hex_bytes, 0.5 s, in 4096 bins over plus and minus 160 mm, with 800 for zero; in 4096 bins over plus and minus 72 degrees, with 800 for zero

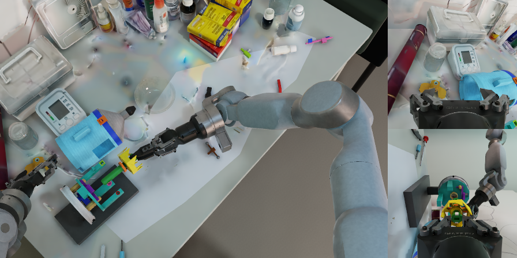R -150 1157 355, -89 -2 -46, 0 -100 3, 22. L -389 1155 341, 3 71 70, 86 -38 34, 93. Camera 1280, 0 94 35, 100 0 0

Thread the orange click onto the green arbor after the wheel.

83B7CF90980981C7E5FFF624593A1A8ED870A44025
